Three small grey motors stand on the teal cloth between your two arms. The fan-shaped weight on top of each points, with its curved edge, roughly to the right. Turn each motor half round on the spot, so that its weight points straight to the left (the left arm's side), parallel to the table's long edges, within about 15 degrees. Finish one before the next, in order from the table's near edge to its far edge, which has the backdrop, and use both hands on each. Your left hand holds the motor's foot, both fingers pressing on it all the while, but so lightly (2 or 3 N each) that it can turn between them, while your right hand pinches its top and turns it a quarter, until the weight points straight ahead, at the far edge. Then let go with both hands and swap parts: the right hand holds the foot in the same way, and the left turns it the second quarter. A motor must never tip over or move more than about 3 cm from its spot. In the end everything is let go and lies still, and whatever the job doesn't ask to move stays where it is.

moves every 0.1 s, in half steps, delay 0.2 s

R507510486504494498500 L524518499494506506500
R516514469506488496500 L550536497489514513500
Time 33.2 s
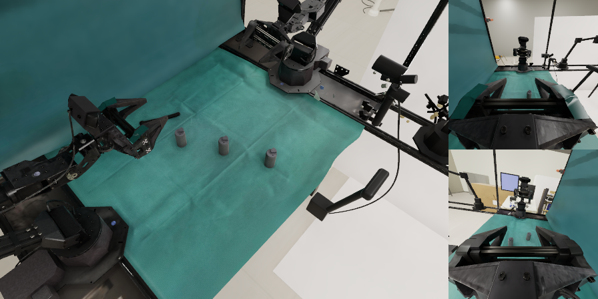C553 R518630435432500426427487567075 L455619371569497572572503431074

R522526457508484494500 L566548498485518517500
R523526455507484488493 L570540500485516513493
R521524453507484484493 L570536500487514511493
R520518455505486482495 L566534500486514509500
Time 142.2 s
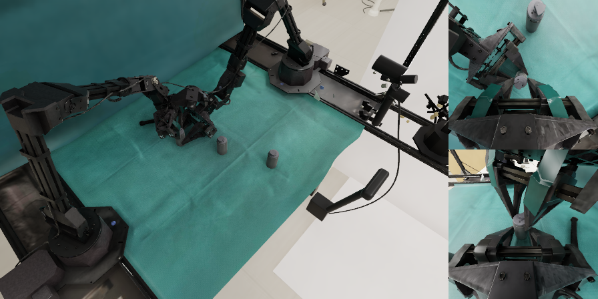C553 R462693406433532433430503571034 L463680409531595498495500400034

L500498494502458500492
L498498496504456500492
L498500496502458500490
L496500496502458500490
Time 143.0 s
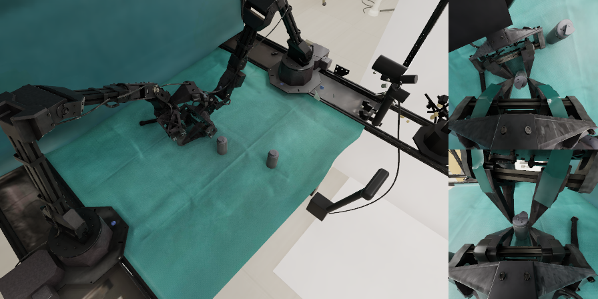C553 R462694406434533433430503571034 L463680410528595515545500411034

L496500492500458500490
L496500494500460500490
L496500494500460500490
L496502492500460500490
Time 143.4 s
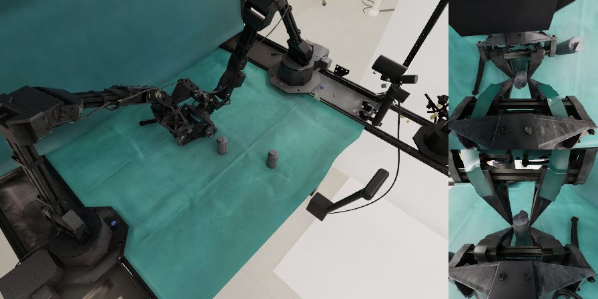C553 R462694406434533433430503571034 L462680410523595521569500427034

L498498494502460500490
L498500494500458500490
L496502496500460502490
L498506498500460502490
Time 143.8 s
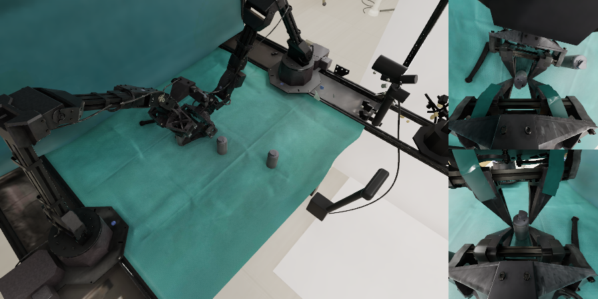C553 R463694406434533433430503571034 L462680410517595527586499450034

L500504498500460502490
L498508496498460504490
R496496500 L498504500498460504490
L500504498498462502490
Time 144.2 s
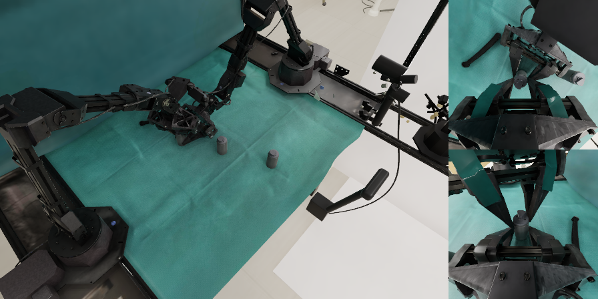C553 R463694406434533433430503571034 L462680409509595531597498476034

L500504496500478502490
L502504498500492502490
L502504498
L500504496
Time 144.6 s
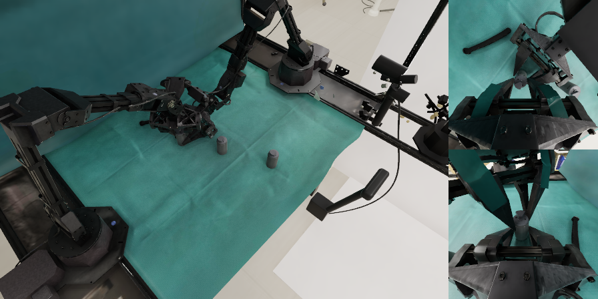C553 R463694406434533433429503571034 L461680409504595531600498493034

hold
R496498500 L500504498
hold
L502504498
L500504496
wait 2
L500504498
L500504498
L498504496
hold
L500504498
R498498500500500502520 L500502498500502502514
R500500500500500500520 L500504496500502502514
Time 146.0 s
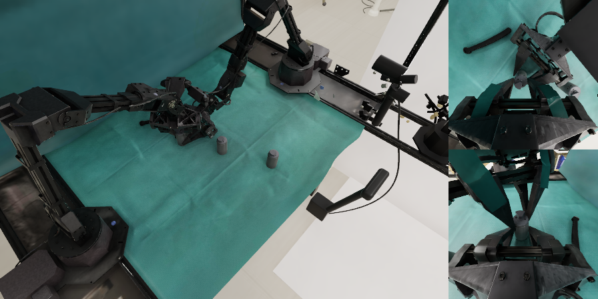C553 R463694406434533433429503571034 L461680409503595531600499494034

R502502502502500500511 L500502498500502502510
R506504498
R523494515504500498506 L494474492506504498510
R542486532504500496506 L489452481510506493509
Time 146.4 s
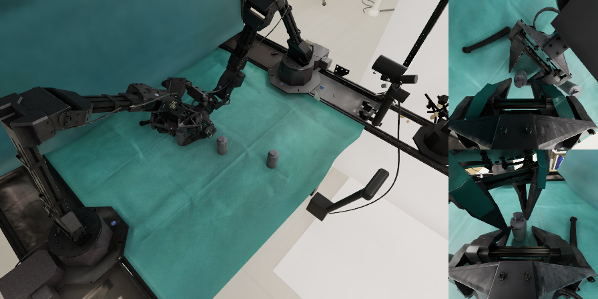C553 R462694407433533433430503572053 L462681409503595531600499493046

R550478539506498494510 L482436473512518491514
R550476539508496494507 L476434473514530493510
R552474537508496492506 L468440472516532495509
R552474537508496494500 L458446470516532497505
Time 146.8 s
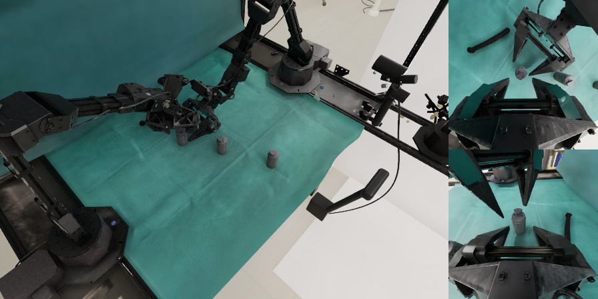C553 R467690413433536435431504572064 L461672404510593535598496482064

R550472535508496494500 L450448467518530497500
R548466531506496496500 L444454463518530499500
R539474524506496498500 L452466471516520499500
R531486516506496498500 L463480480512512499500
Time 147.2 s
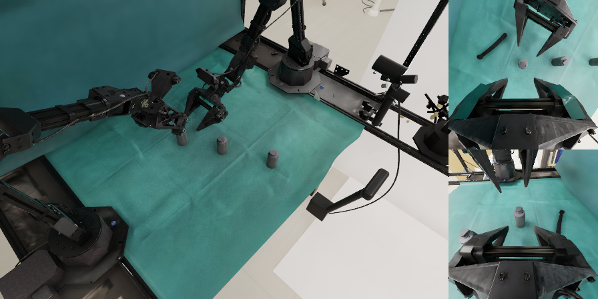C553 R473683419435539435431504572067 L454662398520589541592497461068

R527496513504496498500 L471488488510508499500
R523498509 L475494491506506502500
R521500509 L478496493506504502500
R520500507 L480496493506504502500
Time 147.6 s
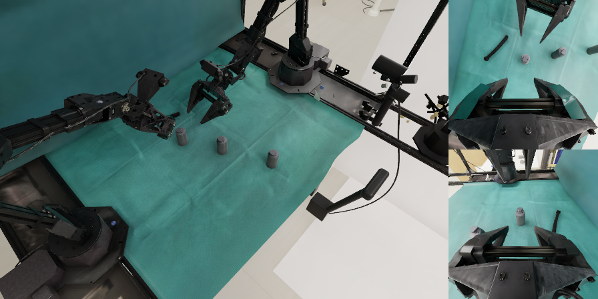C553 R476680421435540435430504572067 L450659394523587544589499455068

R520502507 L480496493504504502500
R518500507 L480498493504504502500
R518504505 L482502497
R514510503 L486504499
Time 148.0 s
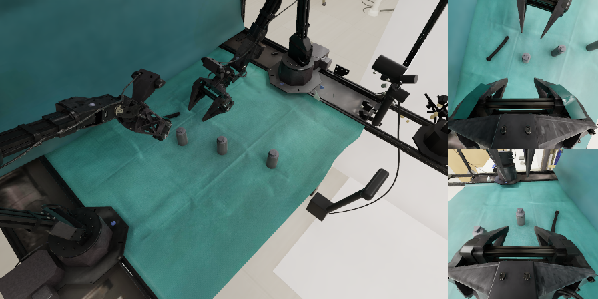C553 R477678422435540435430504572067 L448657393525585546588501452068

R514512503 L490504503
R514510501 L490506503
R516512501 L492504504
R514514503 L490506505
R514510501 L490506503
R514508499 L490506503
R514510499 L490504505
R514508499 L490506503
R516512499 L490506503
R514512501 L490504503
R514508499 L490506503
R514512501 L490506503
R514512501 L490504503
R514510501 L490504505
R514510501 L492506502
R514510503 L490506505
R514510501 L492506504
R514510501 L492506502
R512508499 L492504502
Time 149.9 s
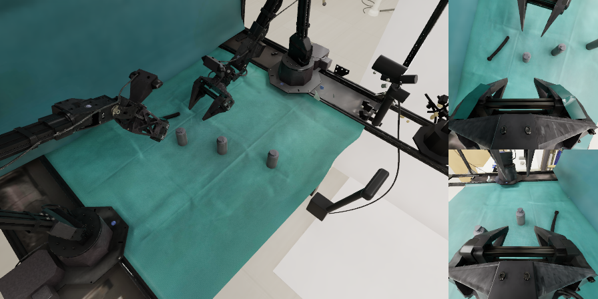C553 R477678422435540435430504572067 L447657392525585546587501451068

R510506499 L492504504
R510506499 L490506503
R510508499 L490506503
R510508499 L490506503
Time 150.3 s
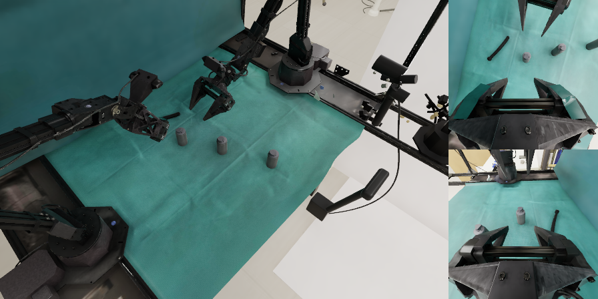C553 R478678422435540435430504572067 L447657392525585546587501451068

R510508499 L492504504
R510506499 L490504505
R510508499 L492504504
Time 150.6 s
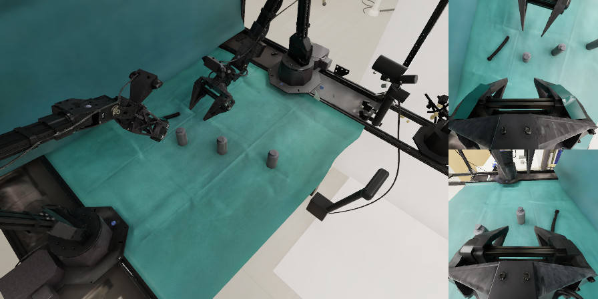C553 R478678422435540435430504572067 L447657392525585546587501451068

done
